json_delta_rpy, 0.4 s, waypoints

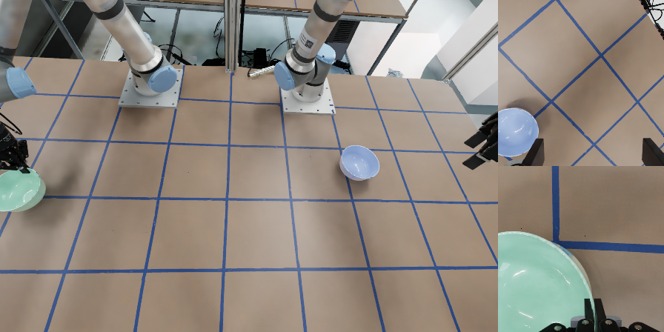R 484 -677 76, 24 1 -97, -97 -2 -24, 4. L 607 520 424, 18 -16 -97, 73 -64 24, 87. Camera 861 7 820, -48 8 -87, 2 100 8

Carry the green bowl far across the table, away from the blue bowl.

{"right": {"position": {"x": 1.0, "y": -0.2, "z": -7.9}, "rotation": {"roll": -0.4, "pitch": 0.0, "yaw": 0.0}, "grip": 0.35}, "left": {"position": {"x": 0.0, "y": -0.1, "z": 0.0}, "rotation": {"roll": -0.1, "pitch": 0.0, "yaw": 0.0}}}
